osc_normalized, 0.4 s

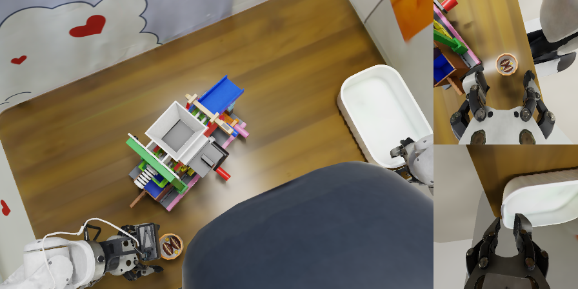R 151 -446 90, 11 -23 -97, 99 -6 13, 29. L 209 161 94, -16 -66 -73, -97 24 0, 78. Camera 179 25 1030, 20 -9 -98, -42 -91 0

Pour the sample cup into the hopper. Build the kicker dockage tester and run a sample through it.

[-0.031, -0.053, -0.011, -0.049, 0.002, 0.035, 0.53, -0.010, 0.003, -0.088, -0.010, 0.025, -0.052, -0.31]
